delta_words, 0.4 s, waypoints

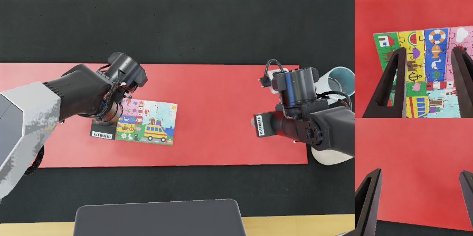R 266 769 154, -4 97 25, 98 -1 20, 62. L -80 813 158, 3 100 4, 16 -4 99, 35. Camera 852, 8 98 19, 100 -8 0

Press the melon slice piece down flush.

R right 0 tipaway 0 open 33 L right 30 up 36 away 10 tipaway 5 cw 41 tipleft 10 open 59
